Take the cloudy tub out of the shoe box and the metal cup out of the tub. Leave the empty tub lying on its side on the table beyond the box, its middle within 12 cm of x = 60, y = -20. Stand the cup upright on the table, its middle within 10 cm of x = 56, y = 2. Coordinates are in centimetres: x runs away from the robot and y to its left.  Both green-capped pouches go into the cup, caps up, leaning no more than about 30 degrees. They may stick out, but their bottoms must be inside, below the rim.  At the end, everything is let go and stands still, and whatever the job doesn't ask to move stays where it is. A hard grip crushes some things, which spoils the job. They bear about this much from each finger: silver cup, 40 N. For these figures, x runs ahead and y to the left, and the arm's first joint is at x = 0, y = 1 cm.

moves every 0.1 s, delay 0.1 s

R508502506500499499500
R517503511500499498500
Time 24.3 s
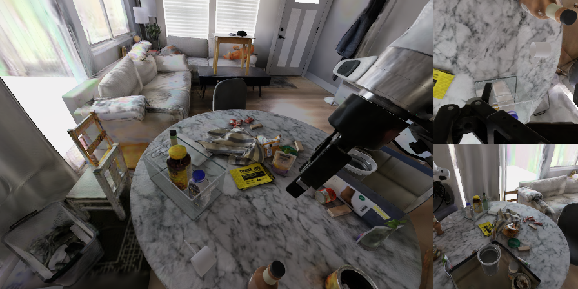C539 R537563300465594497437474427088e642459227

R529506520501498496492
R539508526501497495492
R542508526501496494494
R544508526501496494495
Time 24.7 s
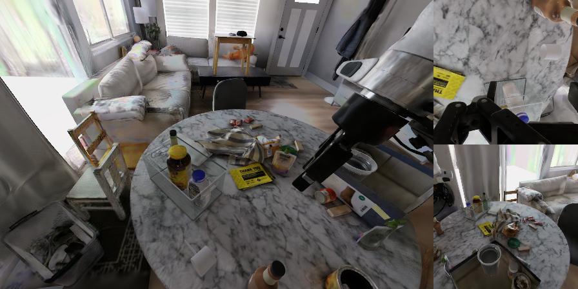C539 R544565305467594498437476427080e642459228

R544507525501495494494
R544507525501495494500
R534505519500496495500
R534506519500496495494
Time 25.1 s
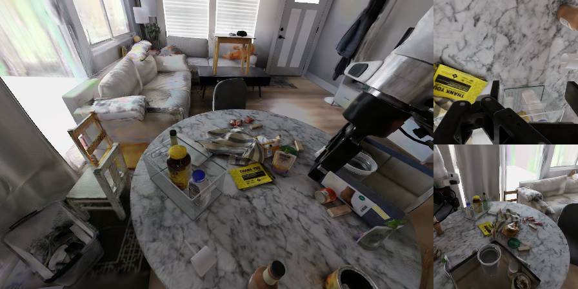C539 R555567313471596498437480425074e643459228

R536506521500495494494
R540507525500495494500
R533505521500496495500
R533505523500496495495
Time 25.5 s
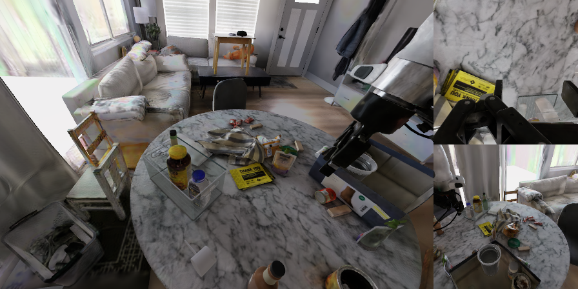C539 R565570318475597498439483423068e643459229

R534504524500496494495
R539505528500495494495
R531503523500496495500
R533504524500496494494
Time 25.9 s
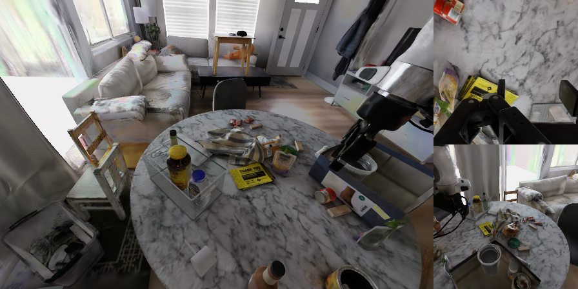C539 R575572325479598499440486421063e643459231

R535504525500496494494
R539505528500495493495
R532503524499496495500
R533504525499496495494
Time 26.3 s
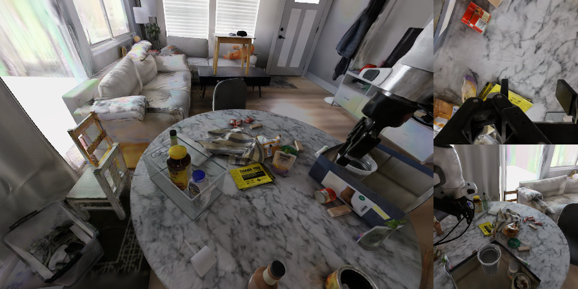C539 R585574331483599499441490420057e642459233

R535504526499496494494
R540505529500495493500
R532504524500496494500
R533504525500496494494
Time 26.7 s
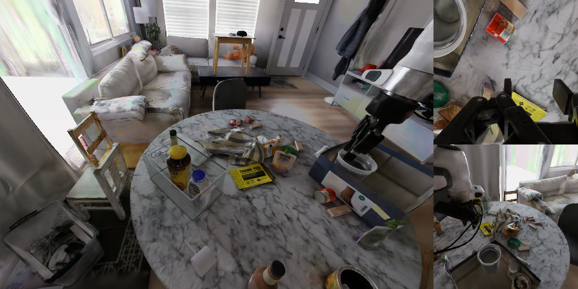C539 R595576337487599500443492418051e641459237

R535504526499496494494
R540505529499496494500
R534503524499496495500
R533504524499496494495
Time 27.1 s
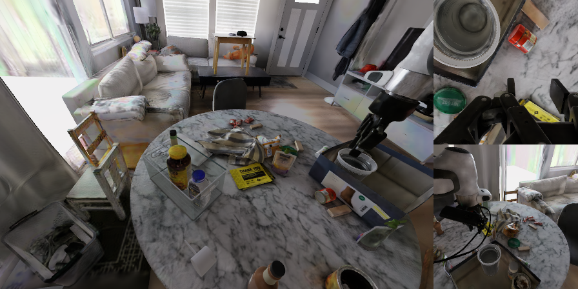C539 R604578344491600500444495417044e639460240

R530503522499496494495
R528502521499496495500
R526502519499497495500
R524501517499497496500
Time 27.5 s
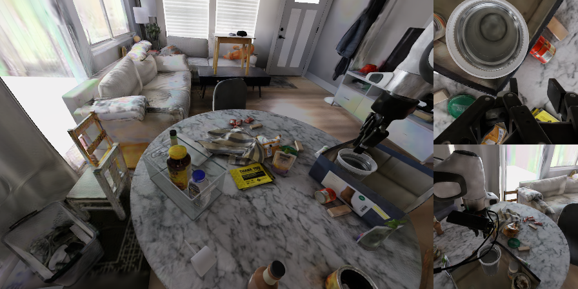C539 R612580349495600501446498416039e638461244

R520500514499497496500
R517500512499497496500
R515499510499497497500
R514499509499498497500
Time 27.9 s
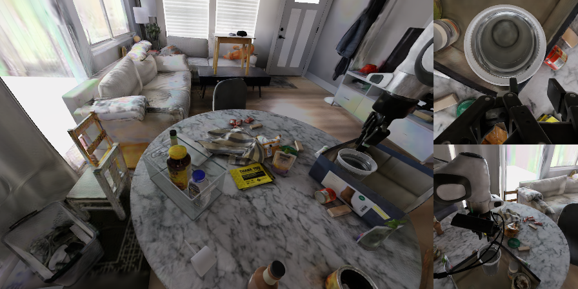C539 R616581353497600501447499415039e637461247

R515499509499498497500
R515498510499498497500
R513498509499498497500
R510498507499498498500
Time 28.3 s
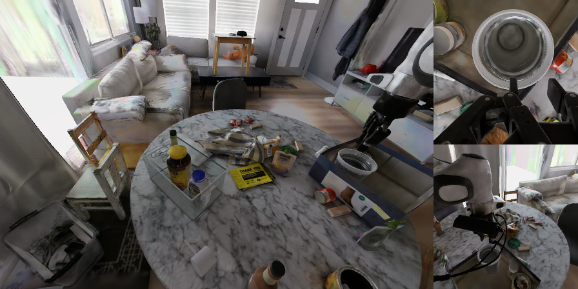C539 R619581354498600501447500415039e636462248

R508498505499498498500
R507497504
R506497504
R506496504
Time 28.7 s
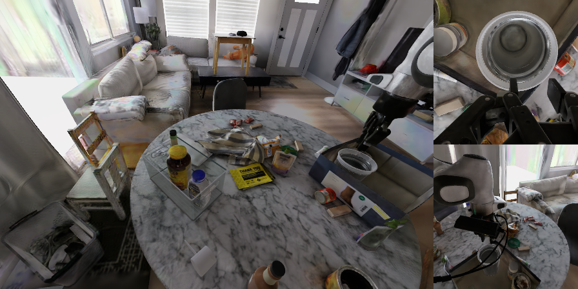C539 R620581355499600501448500415039e636462249

R506497503
R504498502
R502500501
hold
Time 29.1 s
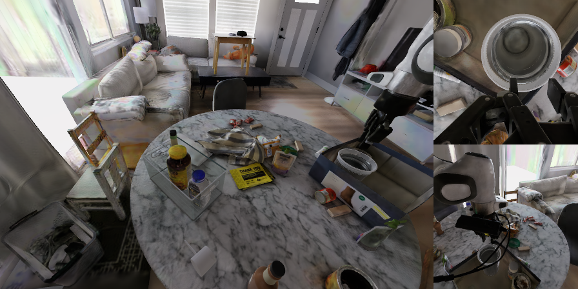C539 R621581356500600500449500414039e636462249

hold
hold
hold
hold
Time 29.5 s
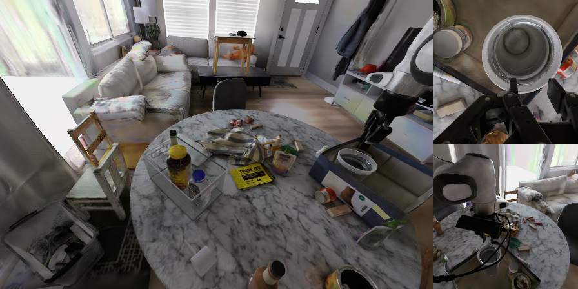C539 R621581356500600500449500414039e635462250

hold
R503509498
R506519497
R510533497
R512542497
R509540498
R505538499502501502500
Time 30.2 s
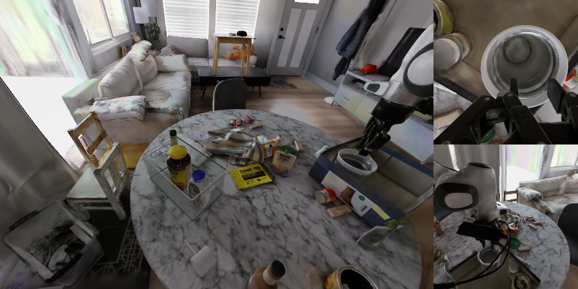C539 R624588355502600498449499414039e634463253

R501532501503501502500
R499528501503501503500
R498523501503501503500
R497519501503501503500
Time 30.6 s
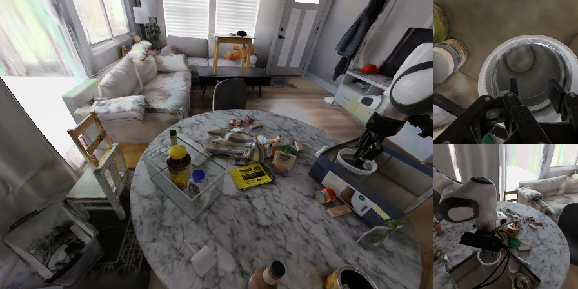C539 R626598354502600498450499414039e631465258

R497516501503501502500
R497514501503501502500
R497513500503502502500
R496513500503502503500
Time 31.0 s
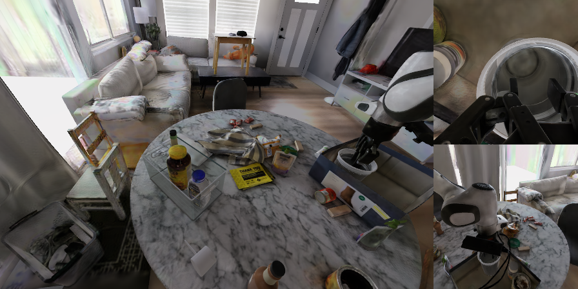C539 R626602355502600498450499413039e630467260

R496513500503502503500
R496511500503501503500
R497508500503501502500
R497506500503501502500
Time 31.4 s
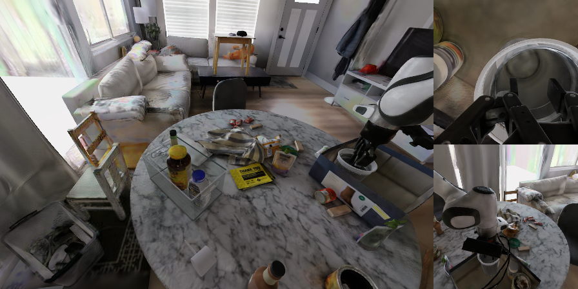C539 R626604355502600498450499414039e629468262

R497504500503501502500
R497503500503501503500
R497502500503502503500
R498502499502501502500
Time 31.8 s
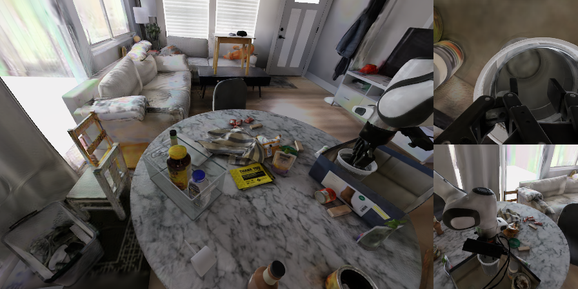C539 R625605355501600499450500414039e628468262

R499501498
hold
R499498499
R499498499
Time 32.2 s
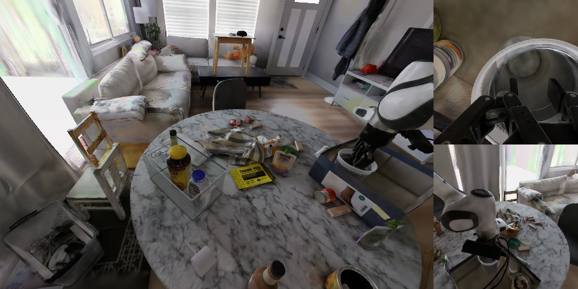C539 R625606355500600500449500414039e629468262

R499497499
R499497499
R500498499
R500498499
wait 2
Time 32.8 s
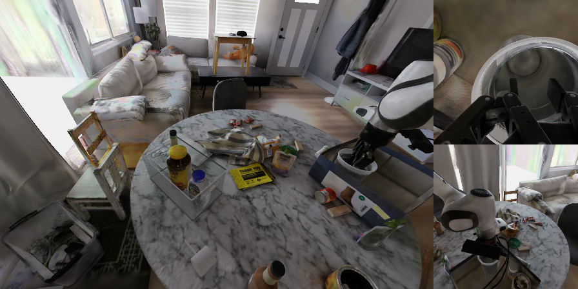C539 R625606355500600500449500414039e629468262

R500500499500500500540
R500500499500500500540
R500500500500500500540
R500500500500500500537
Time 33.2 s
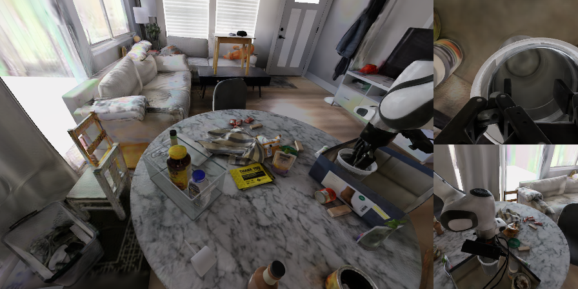C539 R625605355500600500449500414055e629467262

R500500500500500500529
R500500500500500500528
R500500500500500500528
R500500501500500500528
R500500501500500500528
R500500501500500500528
R500500501500500500528
R500491500500500500528
R500481499500500500528
R501469498500500500528
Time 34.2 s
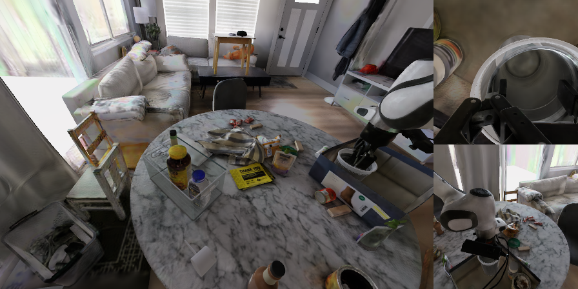C539 R625605355500600501449500414060e629467261

R502459496499500499528
R503443495498501499528
R504431496498502498528
R504424498498502498528
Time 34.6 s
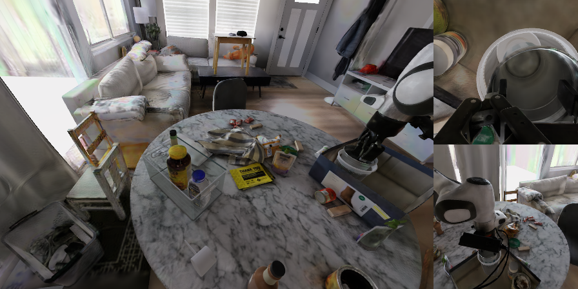C539 R624594355498600501450500413060e633464255

R504423499499502498528
R505435499499502498528
R505449499498503497528
R506471499498503497528
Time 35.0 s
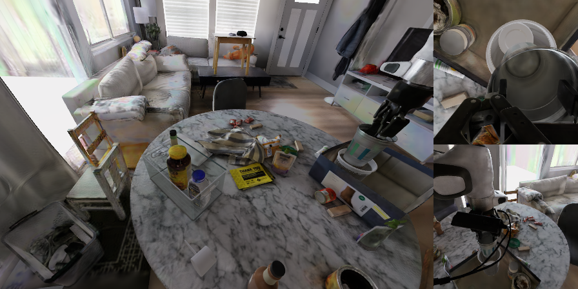C539 R624572355497600502451500413060e639460244

R505487500497503496528
R505498500497502496528
R505502501497502496528
R505502502498502496528
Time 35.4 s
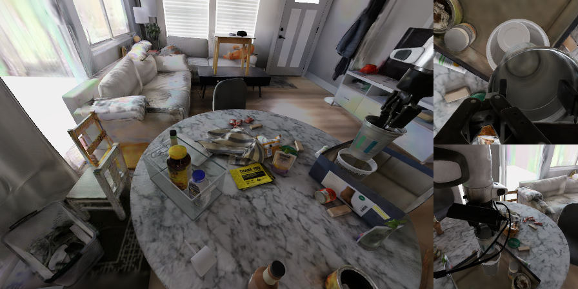C539 R624566354496600502450500413060e641460241

R505502502498502496528
R504501503498502496528
R502501503498501497528
R501501504499501498528
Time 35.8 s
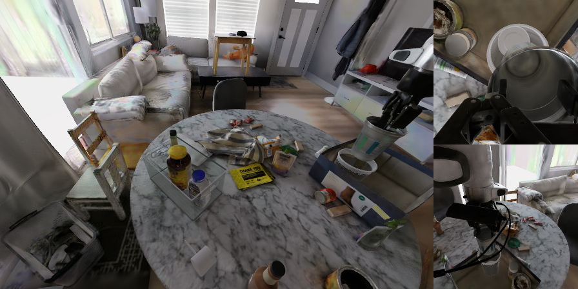C539 R625566354499600501449500414060e641460241

R500501503500500499528
R500501501500500500528
R500500500500500500528
R500499499500500500528
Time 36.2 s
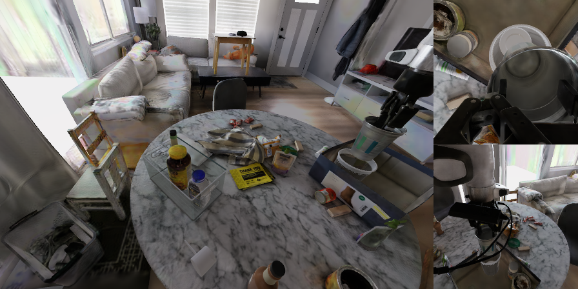C539 R625567355500600500449500414060e640460243

R500499499500500501528
R500499499500500501528
R500499499500500501528
R499499499500500501528
R499499498500500501528
R499499498500500501528
R499499498500500501528
R488500495500499501528
R477500491500499501528
R464500486500498501528
R455501482500498501528
R452502479500498501528
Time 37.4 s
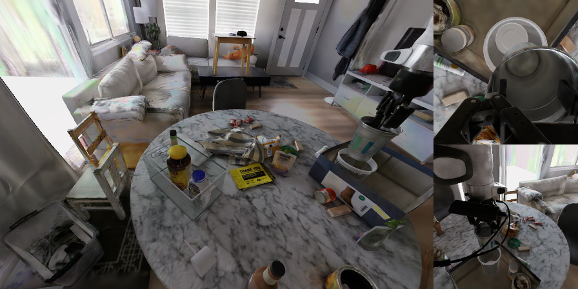C539 R619567354500600500450500413060e640460243

R452502477501499500528
R454502477501499500528
R455502477501499500528
R467502482501499500528
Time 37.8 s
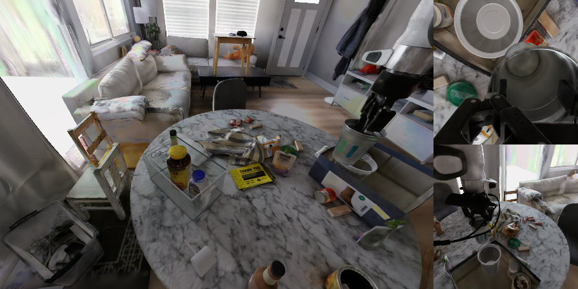C539 R604567349500600499452499412060e638460242

R468503483501499500528
R466503483501499501528
R461503481501499501528
R466503484501499501528
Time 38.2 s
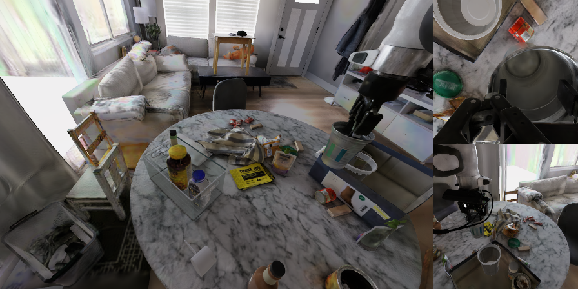C539 R593567345501600499454499411060e637460241

R464504483501499501528
R462505484501499501528
R458505483501499501528
R464506487501500501528
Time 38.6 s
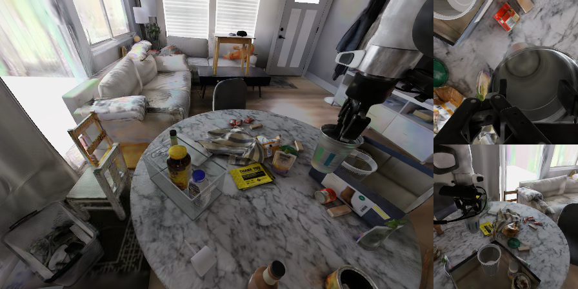C539 R582567340501600499456500410060e635460241

R462510488501500501528
R460513490501500501528
R455516490501499501528
R461515494501499502528
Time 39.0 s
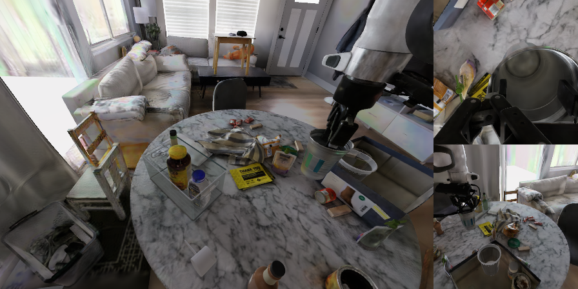C539 R572568334501600499457500410060e633460240

R460521495501500502528
R461526496501500502528
R458531495501500501528
R465527497501500501528
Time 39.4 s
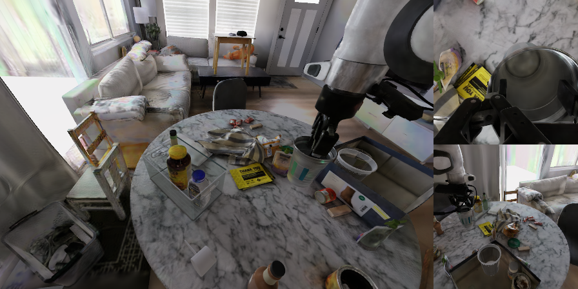C539 R562572330501600499459500409060e629461243

R467533498501500502528
R470538499501500502528
R471544499501500502528
R476539499501501502528
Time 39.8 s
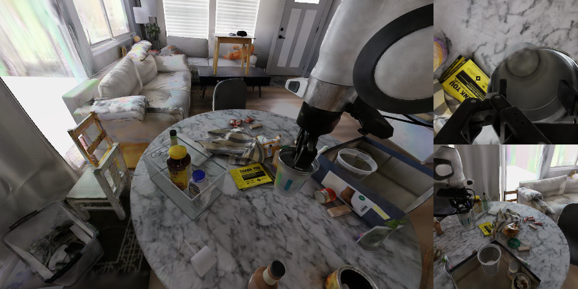C539 R553581328501600499460500408060e623463246

R480542500501501502528
R484541501501501502528
R487540501501501502528
R488538501501501502528
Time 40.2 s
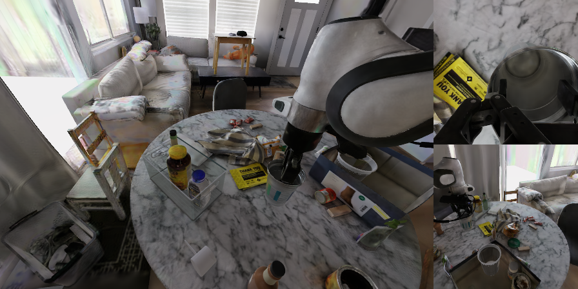C539 R549591327502600499461500408060e617466251

R490531500501501502528
R491526500501501502528
R493522500501501502528
R493519500501501503528
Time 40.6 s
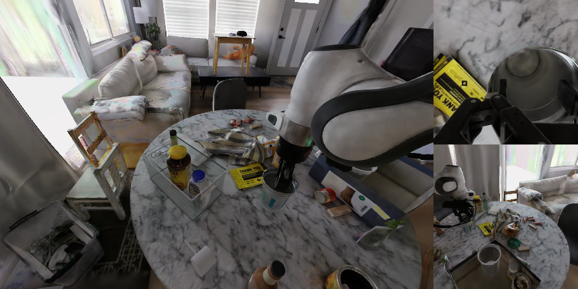C539 R548599327502600499461500408060e613468254

R494518500501501503528
R494517500501501503528
R495517499500501502528
R495517499500501502528
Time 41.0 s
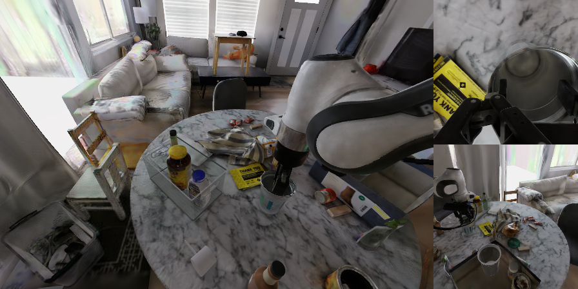C539 R547603327502600500460500408060e612469255

R495515499501501502528
R495512500501501503528
R495509500501501503528
R495507500501501502528
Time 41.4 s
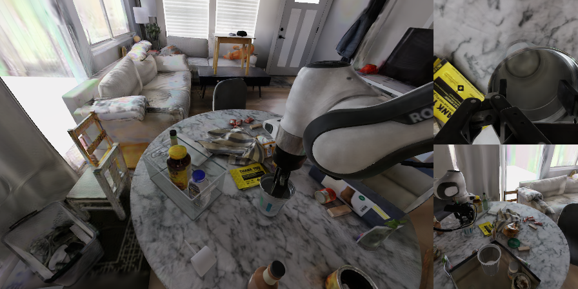C539 R547605327502600499460500408060e611470256

R496506500501501502528
R496506500501501502528
R497506499501501502528
R499505499500500501528
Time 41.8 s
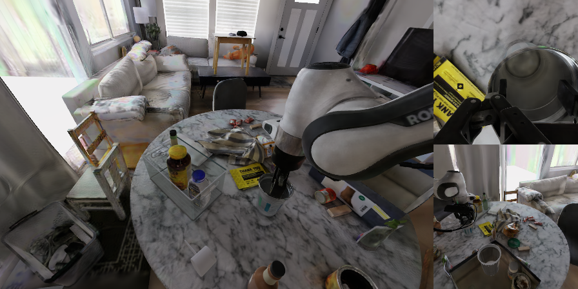C539 R546606327501600500460500408060e610471257

R500503499500500501528
R501501500500500501528
R502501500500500500528
R502501499500500500528
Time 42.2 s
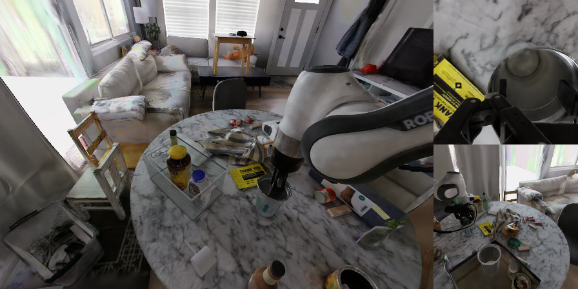C539 R546607327500600500460500409060e610471257

R502501499500500500528
R502501499500500500528
R502501499500500500528
R502501499500500500528
R502500499500500500528
R502500499499500500528
R502500499499500500528
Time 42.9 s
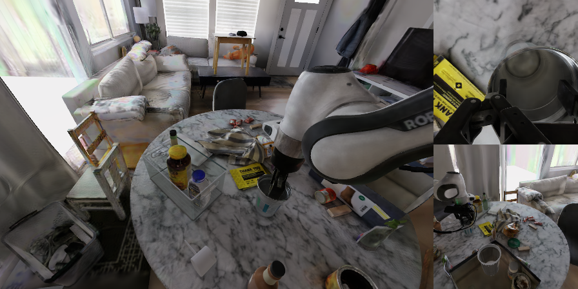C539 R546607327500600501459500409060e610471257

R502500499499499499528
R501501499500499499528
R501500499500499499528
R501500499500499499496
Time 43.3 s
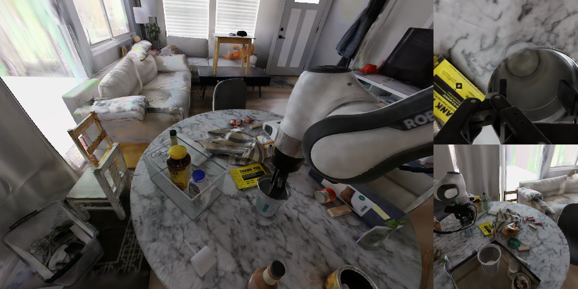C539 R546607327499600500459500409060e610471257

hold
hold
hold
hold
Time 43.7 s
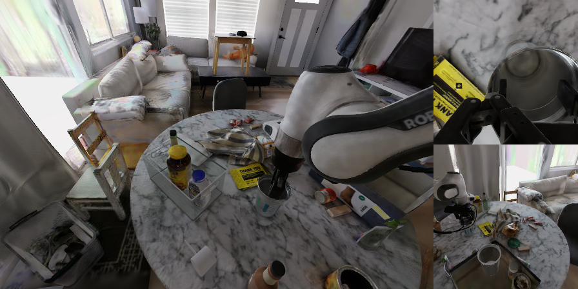C539 R546607327499600500459500409058e610471257

hold
R498497503
R496496504
R496495504
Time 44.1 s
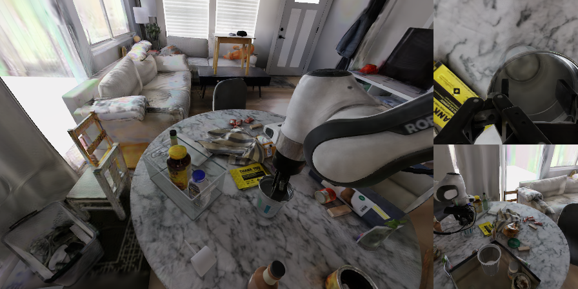C539 R547608326501600500460500408056e610471257

R496496504
R497496503
R498498502
R500489501
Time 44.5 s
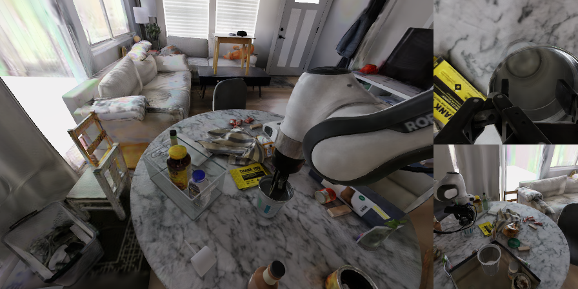C539 R546607327500600501460500408056e610471257

R501481500
R502463499
R502447498
R512442512
